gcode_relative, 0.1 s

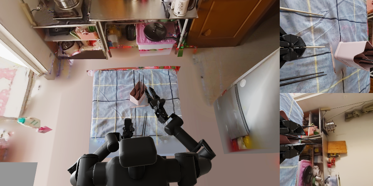R 552 -91 226, 92 39 -10, 37 -92 -15, 25. L 330 59 62, 64 -7 -77, -11 -99 0, 4. Camera 38 -23 1377, 39 0 -92, -3 -100 -1

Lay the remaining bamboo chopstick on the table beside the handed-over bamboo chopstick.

T1 G91 G1 X-6.4 Y-0.4 Z-5.9 A-0.7 B2.1 C-0.7 S25.4
T2 G91 G1 X-0.8 Y8.8 Z-0.1 A-0.3 B0.1 C-0.2 S0.0
